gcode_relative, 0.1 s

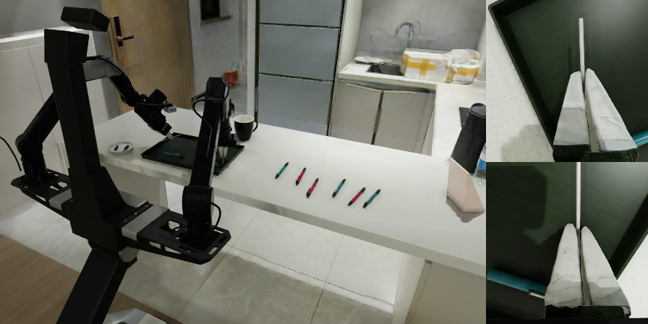R 482 -113 15, 26 13 -96, 45 -89 0, 2. L 470 146 54, 56 -18 -81, -30 -95 1, 3. Camera -577 -764 662, 78 41 -48, 47 -88 0

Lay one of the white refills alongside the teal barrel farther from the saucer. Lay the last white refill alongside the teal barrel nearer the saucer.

T1 G91 G1 X-0.2 Y-0.1 Z4.8 A-0.2 B0.3 C0.0 S0.0
T2 G91 G1 X0.0 Y0.0 Z0.0 A0.0 B0.0 C0.0 S1.6
